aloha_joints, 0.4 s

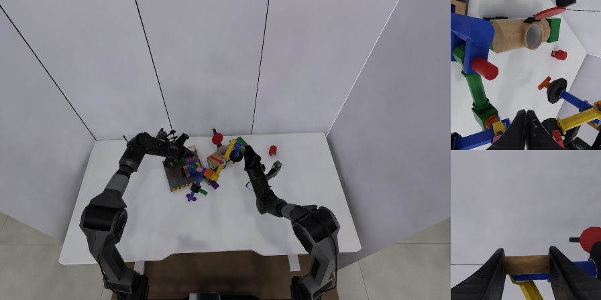R joints 32 106 -46 16 -62 82, 442 -100 251, 95 29 9, 7 6 -100, 34. L joints -9 103 -91 -42 60 -28, 428 120 253, 30 -64 -71, 46 -56 69, 0. Camera -105 -28 1071, 56 1 -83, 2 -100 -1
[-0.154, 1.805, -1.595, -0.738, 1.051, -0.495, 0.00, 0.566, 1.855, -0.802, 0.284, -1.081, 1.439, 0.34]

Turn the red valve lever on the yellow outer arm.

[-0.154, 1.805, -1.595, -0.738, 1.051, -0.495, 0.00, 0.638, 1.821, -0.718, 0.395, -1.147, 1.386, 0.32]
